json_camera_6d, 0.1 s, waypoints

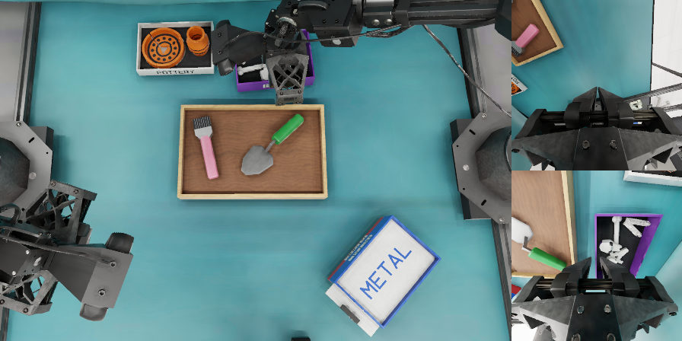R 50 -173 683, 0 21 98, -9 -97 21, 18. L -248 105 509, 1 19 98, -31 93 -18, 1. Camera 673, 0 -20 -98
{"right": {"position": [0.050, -0.173, 0.683], "rotation": [-0.996, 0.084, -0.023, -0.087, -0.974, 0.208], "gripper": 0.018}, "left": {"position": [-0.248, 0.105, 0.509], "rotation": [0.951, 0.302, -0.070, -0.310, 0.934, -0.181], "gripper": 0.001}}

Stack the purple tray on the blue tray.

{"right": {"position": [0.050, -0.172, 0.683], "rotation": [-0.995, 0.094, -0.032, -0.099, -0.972, 0.214], "gripper": 0.000}, "left": {"position": [-0.248, 0.105, 0.509], "rotation": [0.951, 0.301, -0.070, -0.309, 0.933, -0.184], "gripper": 0.001}}
